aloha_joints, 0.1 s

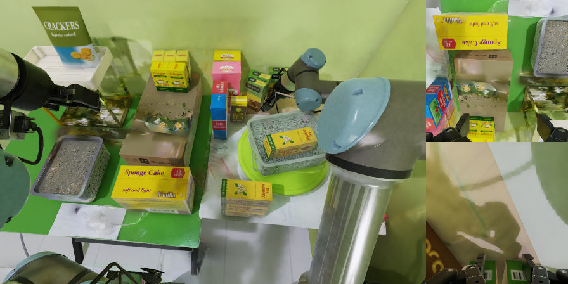R joints 86 -48 87 -138 -69 -65, 743 -129 20, 18 35 -92, -89 46 1, 51. L joints 72 -125 112 -103 -82 -16, 375 360 419, 45 0 -89, 0 100 0, 87. Camera 73 37 771, 53 6 -85, 5 -100 -4
[1.260, -2.186, 1.962, -1.792, -1.438, -0.276, 1.00, 1.500, -0.838, 1.517, -2.413, -1.205, -1.129, 0.58]

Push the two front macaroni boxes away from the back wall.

[1.260, -2.186, 1.962, -1.792, -1.438, -0.276, 1.00, 1.477, -0.845, 1.538, -2.446, -1.208, -1.098, 0.57]
